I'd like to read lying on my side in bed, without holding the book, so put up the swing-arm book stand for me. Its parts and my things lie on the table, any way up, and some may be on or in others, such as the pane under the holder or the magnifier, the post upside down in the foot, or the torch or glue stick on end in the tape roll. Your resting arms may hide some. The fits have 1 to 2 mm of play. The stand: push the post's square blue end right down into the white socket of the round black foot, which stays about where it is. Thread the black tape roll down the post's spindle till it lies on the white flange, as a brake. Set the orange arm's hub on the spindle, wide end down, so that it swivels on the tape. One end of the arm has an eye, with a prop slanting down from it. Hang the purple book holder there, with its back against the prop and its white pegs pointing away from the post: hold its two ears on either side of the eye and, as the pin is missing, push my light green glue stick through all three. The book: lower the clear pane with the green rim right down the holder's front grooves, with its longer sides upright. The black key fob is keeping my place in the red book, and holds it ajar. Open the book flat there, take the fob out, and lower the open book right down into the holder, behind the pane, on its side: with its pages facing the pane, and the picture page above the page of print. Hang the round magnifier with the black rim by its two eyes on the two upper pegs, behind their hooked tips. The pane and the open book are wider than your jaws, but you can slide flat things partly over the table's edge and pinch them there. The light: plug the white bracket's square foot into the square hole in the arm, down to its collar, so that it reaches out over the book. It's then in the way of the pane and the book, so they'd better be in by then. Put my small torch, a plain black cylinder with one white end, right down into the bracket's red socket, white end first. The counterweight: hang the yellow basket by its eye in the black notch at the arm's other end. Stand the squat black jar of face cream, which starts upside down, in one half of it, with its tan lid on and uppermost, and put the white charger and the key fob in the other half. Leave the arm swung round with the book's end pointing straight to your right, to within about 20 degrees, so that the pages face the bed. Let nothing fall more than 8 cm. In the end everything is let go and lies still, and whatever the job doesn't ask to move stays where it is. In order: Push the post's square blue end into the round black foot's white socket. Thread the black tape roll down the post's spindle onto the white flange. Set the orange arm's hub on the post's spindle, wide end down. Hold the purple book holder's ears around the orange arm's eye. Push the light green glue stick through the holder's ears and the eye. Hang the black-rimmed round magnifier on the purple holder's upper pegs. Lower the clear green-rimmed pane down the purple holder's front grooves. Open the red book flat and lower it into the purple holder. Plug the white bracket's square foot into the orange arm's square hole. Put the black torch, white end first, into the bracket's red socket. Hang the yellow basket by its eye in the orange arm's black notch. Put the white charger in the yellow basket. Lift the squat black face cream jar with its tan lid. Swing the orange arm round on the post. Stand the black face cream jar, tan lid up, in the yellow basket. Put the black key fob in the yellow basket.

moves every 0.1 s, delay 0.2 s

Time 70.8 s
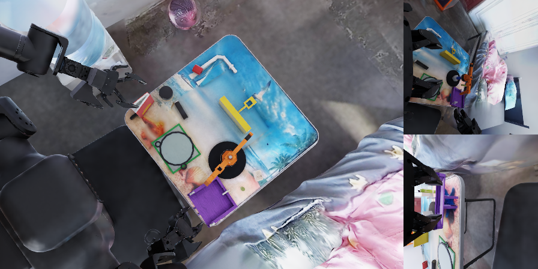C583 R493858220548576543435499576061e502759147 L455788316584548475464516408067e339710339

R494508498500500499500
R494508498
R494508498501500499500
R497505498
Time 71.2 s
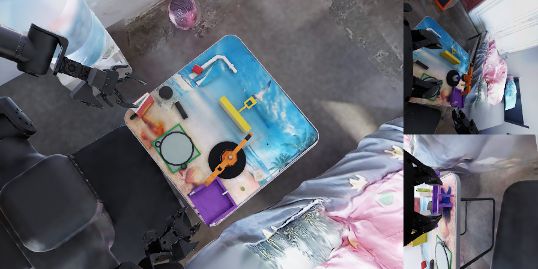C583 R491861219549576543436499577061e502761148 L455788316584548475464516408067e339710339

R498503498
hold
hold
R503508502499506500500
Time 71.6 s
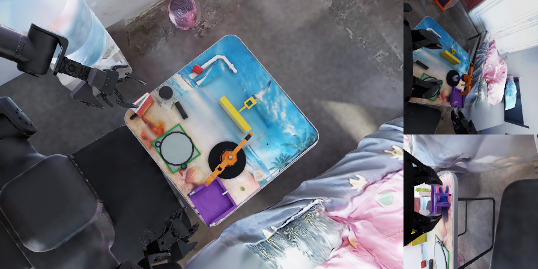C583 R491862219550575544436498577061e501764149 L455788316584548475464516408067e339710339

R508515505498512500500
R508515508499508500500
R508514507500504500500
R509513505
R508512506
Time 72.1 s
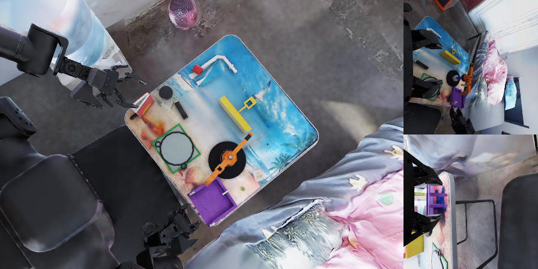C583 R494867221554576536445500583061e500768153 L455788316584548475464516408067e339710339

R505507503
R503503501
R501501500500500500460
R501501500500500500460
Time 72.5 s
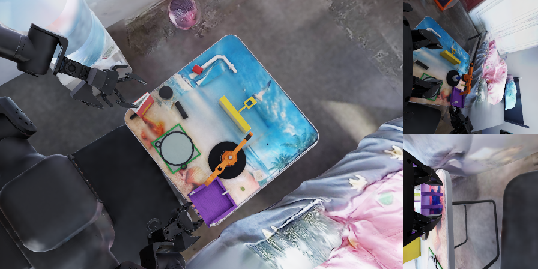C583 R496870223555576536445500584061e499770154 L455788316584548475464516408067e339710339

R501500500500500500460
R501500500499500500466
R501500500499500500466
R501500500500500500466
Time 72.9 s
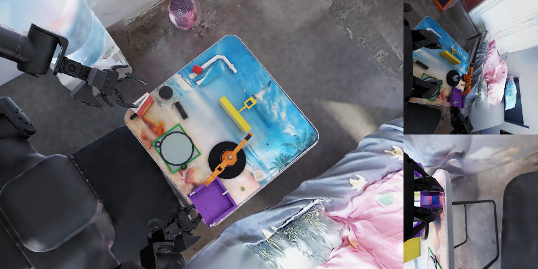C583 R496870223554576536445500584034e499770154 L455788316584548475464516408067e339710339

R500494500
R500488500
R501482500
R501479501
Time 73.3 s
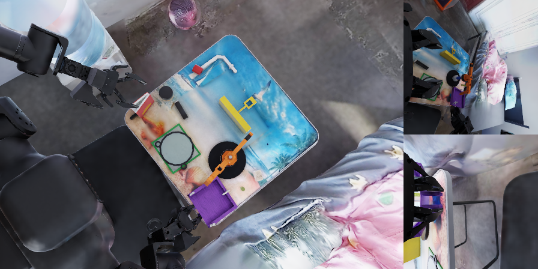C583 R496868223554576536445500584034e500768154 L455788316584548475464516408067e339710339

R501486501
R501494502
hold
hold
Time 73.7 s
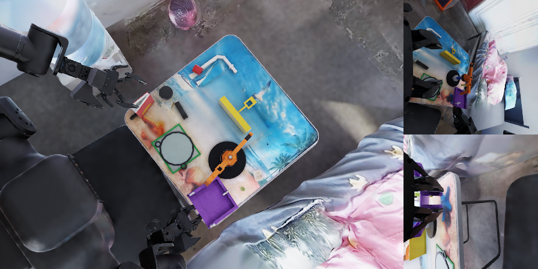C583 R496863223554576536445500584034e501765152 L455788316584548475464516408067e339710339

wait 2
R497497499499500502490 L500505498501500501492
R493495498499500504490 L501511495501500502492
R491493498499500505490 L501513493501500502494
R491493498499501505490 L500513493502499502500
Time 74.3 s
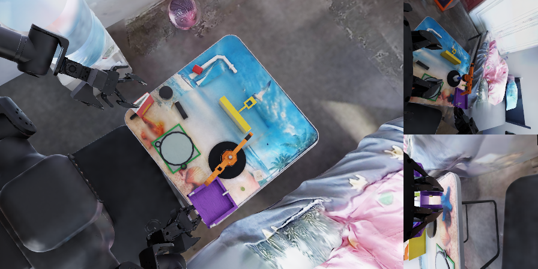C583 R495862222552577535445499584034e502764151 L455790315584549476464517408061e339712339

R492492499499501505490 L500513492
R491492499499500505490 L501513491501500502500
R492492499499500505490 L500514493
R492494499499500504490 L501510494502500501500
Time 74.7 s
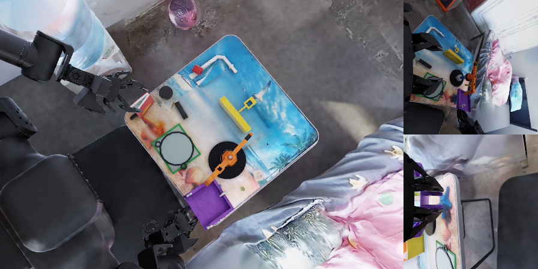C583 R490859221546582533446496584034e503761149 L456796312582552478464518408059e339719340

R494494500499500504490 L500512494502500502491
R494494500499500505490 L500512492501500502491
R494494501500501505490 L500513493501499502494
R494494502500501505490 L500513493502499502500
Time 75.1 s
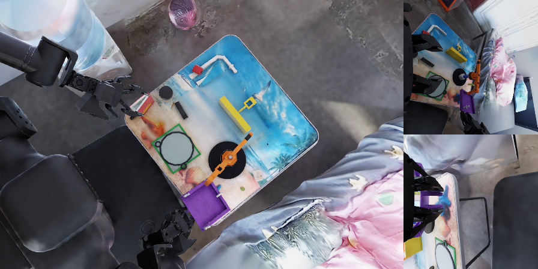C583 R488857221541585532446495584034e503759148 L456800310581555479464519409052e339724340

R494494502499500505490 L501513492
R495493502499500504490 L501513492501500502500
R495493502500501504490 L500514493501500502500
R496494501500501504490 L500511494501500502500
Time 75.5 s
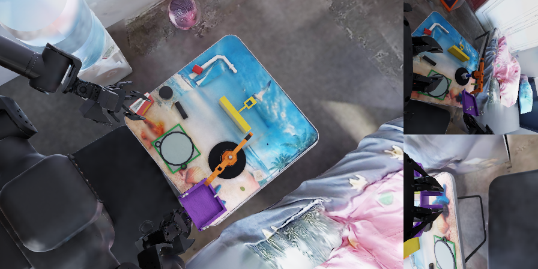C583 R485854221535589530448492585034e504756147 L456806307580557482464521409051e339732340

R496495501500500505490 L499512494501500502494
R496495502500500505490 L500513493502500502494
R497494502499501504490 L500514492502499502500
R496494503500501505490 L500514492501499502500
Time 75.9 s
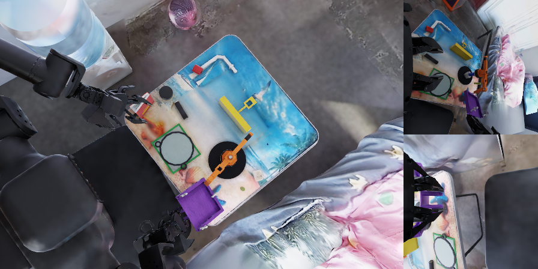C583 R483853221530591529448489585034e505754146 L456811306578560483463522410047e339738339

R496494503500501505490 L499514492501500502500
R496494502500501504490 L499514492501500502500
R496494502500500505490 L499515493501499503500
R496495502500500505490 L499513494
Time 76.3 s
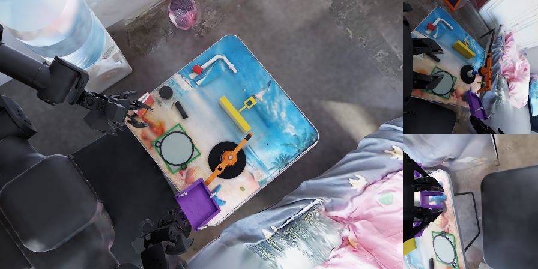C583 R480851221523593528451486586034e505752145 L457816302577562485463523410046e340746337

R498494503500501504490 L500512495502500502500
R497495503500501504490 L500513495502500502500
R497495503500501504490 L500514494502499502500
R497495503500501505490 L500514494
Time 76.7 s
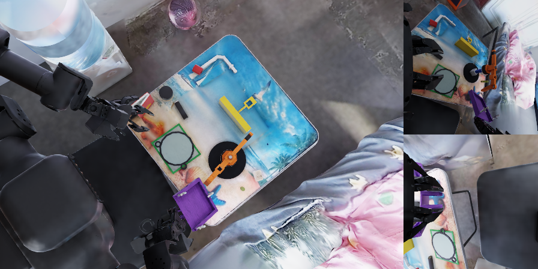C583 R479849222517595527452484586034e506750145 L457821300575565487463524410046e341752335

R496494503500501505490 L500514493501500502500
R497494503500501504490 L500515494502500503500
R496495503500500505490 L500514494502500502500
R497496502500500504490 L500511495501499501500
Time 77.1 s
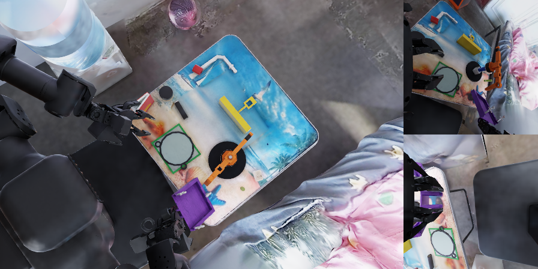C583 R477847222511596526455481587034e506749144 L457826297573567489463526411046e343757334

R496493504500502507490 L499507498
R492490505500503511490 L499503499
R493488507500503511490
R494488507500503512490
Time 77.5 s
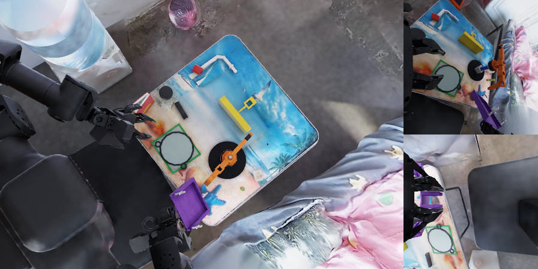C583 R474845223500597525459477588034e507747144 L457829296573567490463526411046e344761332

R493488508501504513490
R496489507501504511490
R496490507500504511490
R496490508500505512490
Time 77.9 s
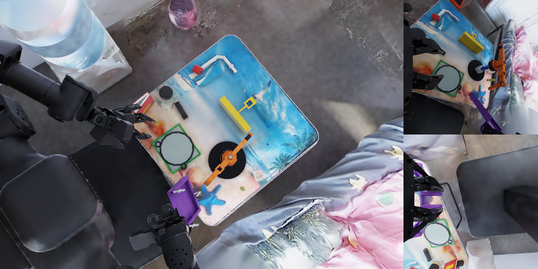C583 R469840225483595526468470590034e507744143 L457829296573568490463526411046e344761332

R498492508501504510490
R498492508501505510490
R496491508500506513490
R498493507500505510490
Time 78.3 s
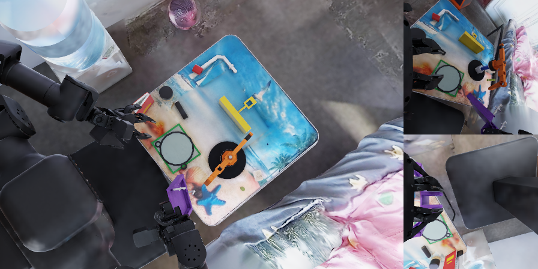C583 R466836228469591527480466592034e508742143 L457829296573568490463526411046e344761332

R499493509501506510490
R495491510501507513490
R498494508501505510490
R499494509500506510490
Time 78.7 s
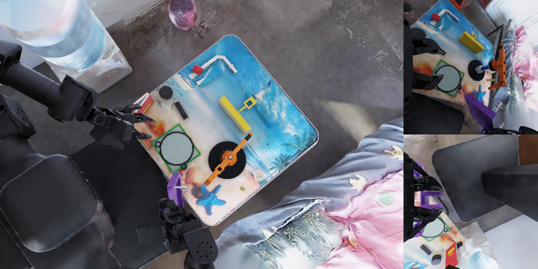C583 R464833231455584531495463593034e509742144 L457829296573568490463526411046e343761332

R497492511500508512490
R499494509501506509490
R499495509500507509490
R498494512500509512490
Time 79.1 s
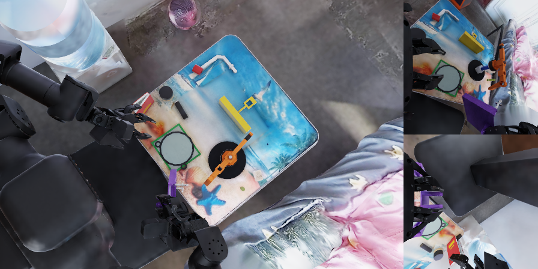C583 R463830234447577536508462592034e509742145 L457829296573568490463526411046e343761332

R498495509500507510490
R499496509500507509490e497507500
R498494512500510511490e497508500
R498496509500508509490
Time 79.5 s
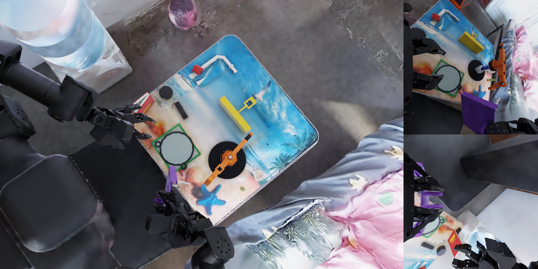C583 R463827238441569542524465591034e509743145 L457829296573568490463526411046e343761332

R499497509499508509490
R500495513499510511490
R499497510499508509490
R500498510499509508490
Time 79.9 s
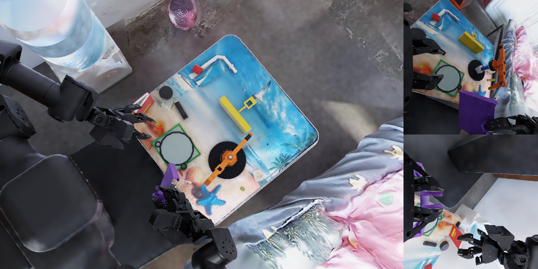C583 R462825243437560550541470586034e509745146 L457829296573568490463526411046e343761332

R500496513499511510490
R500497511499509508490
R501498511499509507490
R502497513498511508490
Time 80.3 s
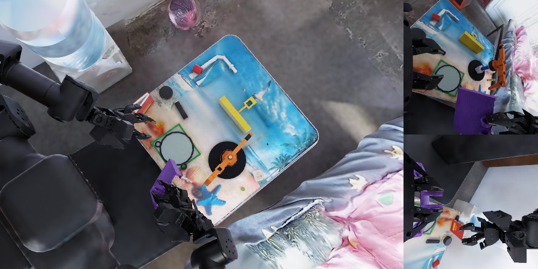C583 R462823247438553557555477581034e508747146 L457829296573568490463526411046e343761332

R502497511498509508490
R501497512498509507490
R502498514498511507490
R501497513498510507490
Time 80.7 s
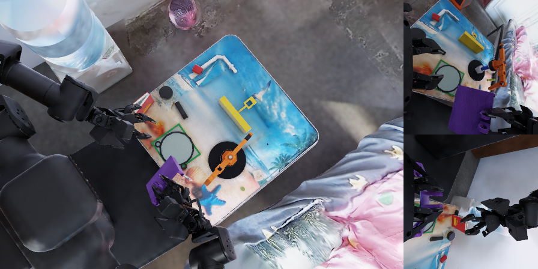C583 R464822252441549565568486572034e508748147 L457829296573568490463526411046e343761332

R501497512498510507490
R503497514498511507490
R502498513498511506490
R502498514497510506490
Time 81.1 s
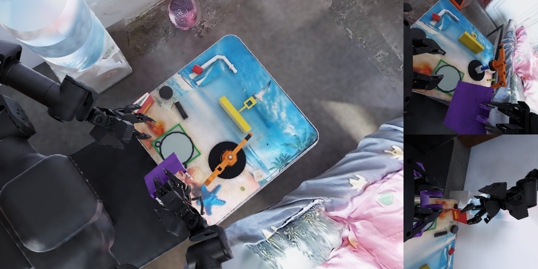C583 R465821258448545572580495560034e508750147 L457829296573568490463526411046e343761332

R502498514497510506490
R503497515497511505490
R503498514497511505490
R503497514497510505490
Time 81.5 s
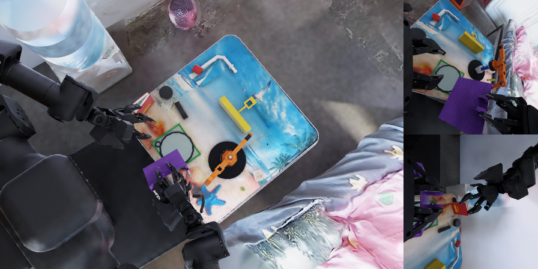C583 R468821263457545578588504547034e508751149 L457829296573568490463526411046e343761332

R503498514497510505490
R501498510498507503490e497507501
R501498510498506503490e497508501
R504499512497509504490
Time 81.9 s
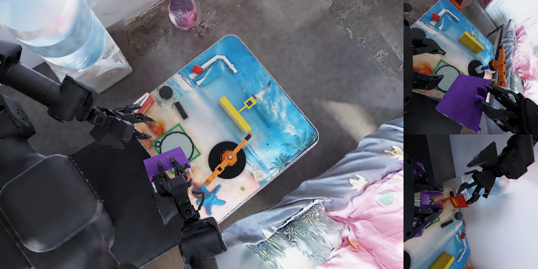C583 R469820268465547581593510534034e508753150 L457829296573568490463526411046e343761332

R504499514497510504490
R502499510498507503490
R502499511497507503490
R505499512496509503490
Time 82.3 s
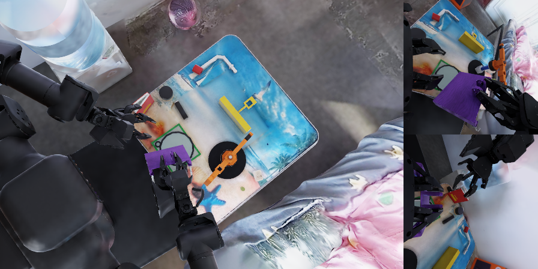C583 R471820273473549583596516522034e508756152 L457829296573568490463526411046e343761332

R505497515497509503490
R504498512498507502490
R504499512497507502490
R505499513496508502490
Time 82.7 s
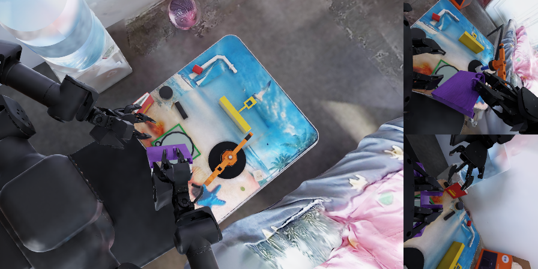C583 R474821277482552583598520509034e508758155 L457829296573568490463526411046e343761332

R506497516497508502490
R505498514497508502490
R506500512497507502490
R506500512497507502490
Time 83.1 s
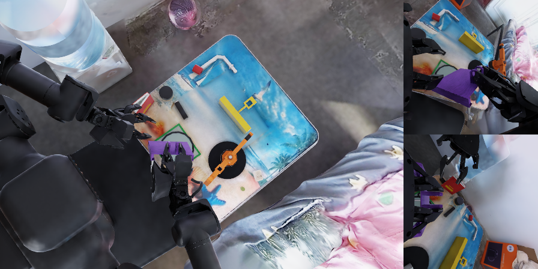C583 R476821282490557582597523496034e509761159 L457829296573568490463526411046e343761332

R508500512497507501490
R506500511497505501490
R506500510498505501490
R505499509498505500490
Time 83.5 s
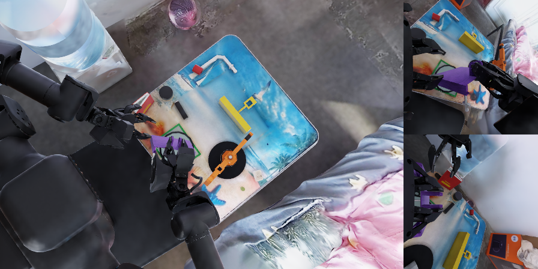C583 R479821286497561579596525485034e509764164 L457829296573568490463526411046e343761332

R504500507498504501490
R504500507499503501490
R505501507499503500490
R504501506499502500490
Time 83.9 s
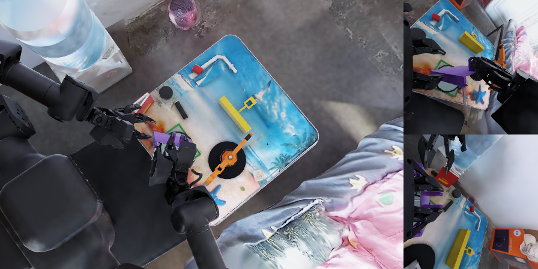C583 R480822289500563578595525479034e509765167 L457829296573568490463526411046e343761332

R503500506499502501490
R504500505498503501490
R503500505
R503500505499502500490e497506504
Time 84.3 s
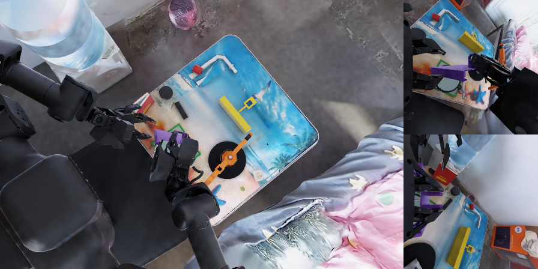C583 R482822290502565576594525476034e509767169 L457829296573568490463526411046e343761332

R504501505e496507504
R502501505499503501490
R502502504499503501490
R502501504499502501490
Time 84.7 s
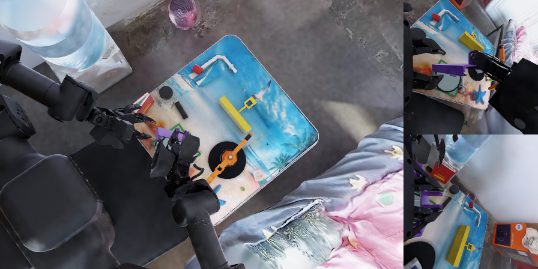C583 R483822292505566575593525473034e508768171 L457829296573568490463526411046e343761332

R503502504499502501490
R503501505499503500490
R502500504
R501499503
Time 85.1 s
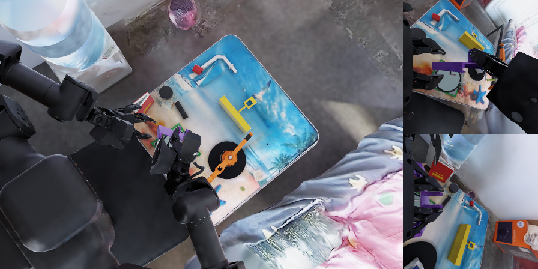C583 R484823294507567574592525469034e508769172 L457829296573568490463526411046e343761332

hold
hold
hold
hold
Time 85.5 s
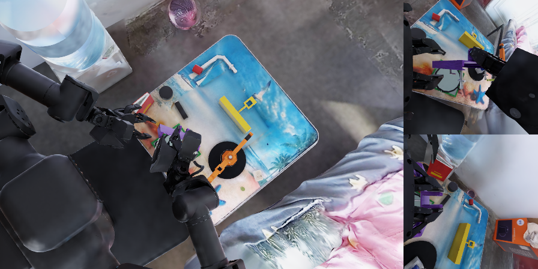C583 R484823294507567574592525469034e508770173 L457829296573568490463526411046e344762332

L504503500
L507506500501500501500
L508507500
L508506500
L507506500
L505504500
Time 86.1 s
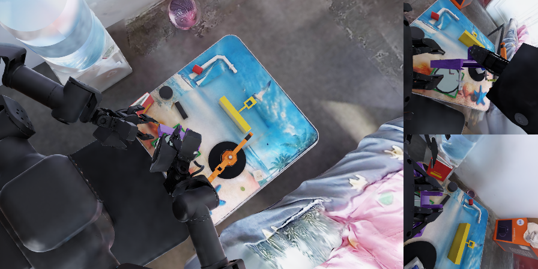C583 R484823294507567574592525469034e508770173 L459832296572568490463526411046e346765331

L505503500
L505504500
L505504500
L504503501
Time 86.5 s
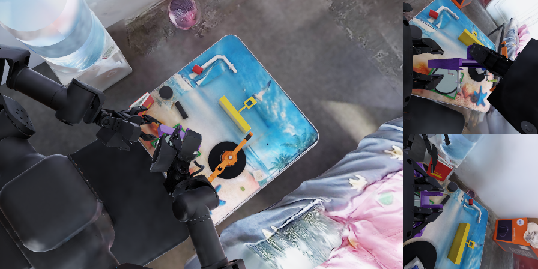C583 R484823294507567574592525469034e508770173 L461834295572568490463526411046e347767330

L504502501
L504503500
L503502500
L503502500
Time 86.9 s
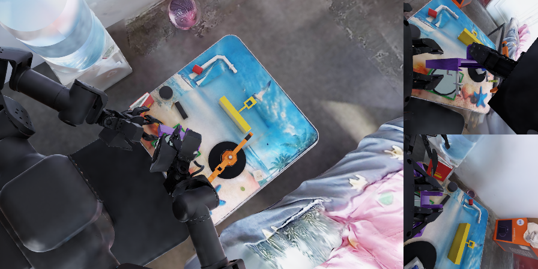C583 R484823294507567574592525469034e508770173 L463835295572568491463526411046e349769329

L504502501
L504503500
L504503500
L504503500
